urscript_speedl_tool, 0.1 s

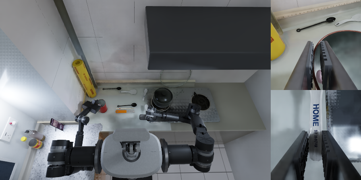R 132 1377 547, 1 90 43, 100 0 -2, 15. L -345 1308 672, 36 46 81, 91 0 -40, 8. Camera 1444, 1 85 52, 100 -2 0

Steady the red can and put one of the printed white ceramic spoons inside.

speedl(in_tool([0.003, -0.008, -0.005, 0.00, 0.00, 0.00]), a=5) # right
rq_move(255) # right
speedl(in_tool([0.000, 0.000, 0.000, 0.00, 0.00, 0.00]), a=5) # left
rq_move(251) # left
